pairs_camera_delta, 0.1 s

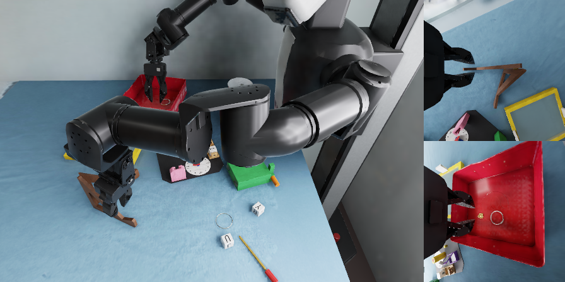R -247 -181 1170, -7 90 44, 98 13 -13, 36. L -262 190 746, -19 64 74, 48 -60 64, 24. Camera 724, 0 -73 -68

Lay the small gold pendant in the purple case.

R: position x=+5 y=+1 z=+6 rotation rx=-1.0 ry=-0.8 rz=-1.4 grip=+1 | L: position x=+0 y=+0 z=+0 rotation rx=+0.0 ry=+0.0 rz=+0.0 grip=+1
